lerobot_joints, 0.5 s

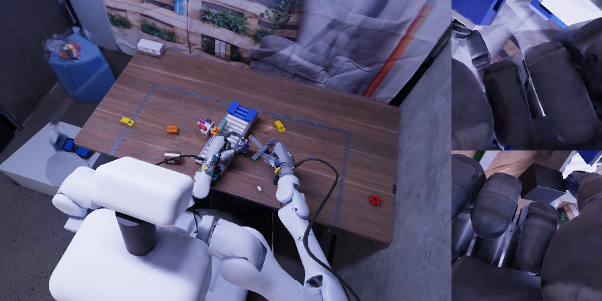R joints -80 -59 -3 -131 7 -19 -2, 492 -162 147, 24 69 -68, -92 39 7, 13, tips -45 -153 236, -44 -174 237, -19 -136 143, 4 -133 146, 21 -137 140. L joints 63 0 31 -78 38 -15 42, 519 -66 125, 58 -76 -30, 81 57 13, 13, tips -77 154 213, -77 177 215, -35 142 113, -14 142 110, 7 145 107. Camera -170 -242 1221, 48 18 -86, 34 -94 0
{"right_j1.pos": -79.9, "right_j2.pos": -58.6, "right_j3.pos": -3.3, "right_j4.pos": -130.8, "right_j5.pos": 6.8, "right_j6.pos": -18.8, "right_j7.pos": -1.8, "right_grip.pos": 13, "right_thumb_x.pos": -45.4, "right_thumb_y.pos": -153.3, "right_thumb_z.pos": 235.6, "right_index_x.pos": -43.9, "right_index_y.pos": -174.0, "right_index_z.pos": 236.6, "right_middle_x.pos": -18.9, "right_middle_y.pos": -135.5, "right_middle_z.pos": 143.5, "right_ring_x.pos": 4.3, "right_ring_y.pos": -132.6, "right_ring_z.pos": 146.3, "right_little_x.pos": 21.1, "right_little_y.pos": -136.9, "right_little_z.pos": 139.7, "left_j1.pos": 63.2, "left_j2.pos": 0.0, "left_j3.pos": 31.5, "left_j4.pos": -78.3, "left_j5.pos": 38.3, "left_j6.pos": -15.2, "left_j7.pos": 41.6, "left_grip.pos": 14, "left_thumb_x.pos": -77.2, "left_thumb_y.pos": 154.2, "left_thumb_z.pos": 213.4, "left_index_x.pos": -76.9, "left_index_y.pos": 177.1, "left_index_z.pos": 214.7, "left_middle_x.pos": -35.1, "left_middle_y.pos": 141.8, "left_middle_z.pos": 113.4, "left_ring_x.pos": -13.9, "left_ring_y.pos": 141.7, "left_ring_z.pos": 109.6, "left_little_x.pos": 7.1, "left_little_y.pos": 145.1, "left_little_z.pos": 107.1}

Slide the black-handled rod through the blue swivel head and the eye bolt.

{"right_j1.pos": -73.1, "right_j2.pos": -67.0, "right_j3.pos": -11.6, "right_j4.pos": -127.1, "right_j5.pos": -6.6, "right_j6.pos": -16.2, "right_j7.pos": 0.2, "right_grip.pos": 0, "right_thumb_x.pos": -45.5, "right_thumb_y.pos": -153.1, "right_thumb_z.pos": 235.7, "right_index_x.pos": -43.8, "right_index_y.pos": -173.8, "right_index_z.pos": 236.5, "right_middle_x.pos": -18.9, "right_middle_y.pos": -135.4, "right_middle_z.pos": 143.7, "right_ring_x.pos": 4.3, "right_ring_y.pos": -132.6, "right_ring_z.pos": 146.3, "right_little_x.pos": 21.1, "right_little_y.pos": -136.9, "right_little_z.pos": 139.7, "left_j1.pos": 63.2, "left_j2.pos": 0.0, "left_j3.pos": 31.5, "left_j4.pos": -78.3, "left_j5.pos": 38.3, "left_j6.pos": -15.2, "left_j7.pos": 41.6, "left_grip.pos": 0, "left_thumb_x.pos": -77.0, "left_thumb_y.pos": 154.0, "left_thumb_z.pos": 213.6, "left_index_x.pos": -77.0, "left_index_y.pos": 177.4, "left_index_z.pos": 214.8, "left_middle_x.pos": -35.1, "left_middle_y.pos": 141.7, "left_middle_z.pos": 113.6, "left_ring_x.pos": -13.9, "left_ring_y.pos": 141.7, "left_ring_z.pos": 109.6, "left_little_x.pos": 7.1, "left_little_y.pos": 145.0, "left_little_z.pos": 107.1}
